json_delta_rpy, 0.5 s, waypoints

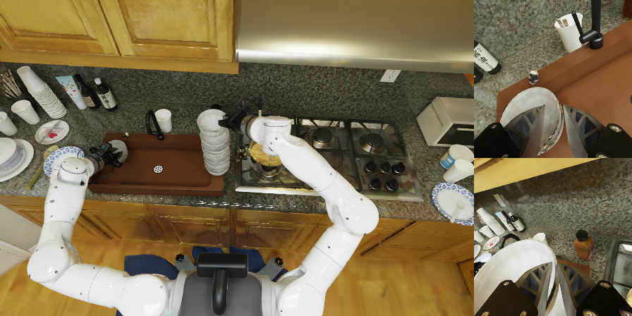R 583 12 406, 69 52 -50, 41 -86 -32, 4. L 615 513 130, 79 -13 -60, -38 -87 -31, 23. Camera -81 -24 1113, 56 -1 -83, 2 -100 2

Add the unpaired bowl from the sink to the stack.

{"right": {"position": {"x": 0.2, "y": -0.1, "z": 0.2}, "rotation": {"roll": 0.1, "pitch": 0.0, "yaw": -0.1}, "grip": 0.00}, "left": {"position": {"x": 5.6, "y": 7.5, "z": -12.3}, "rotation": {"roll": 0.2, "pitch": 0.7, "yaw": 1.0}, "grip": 0.31}}
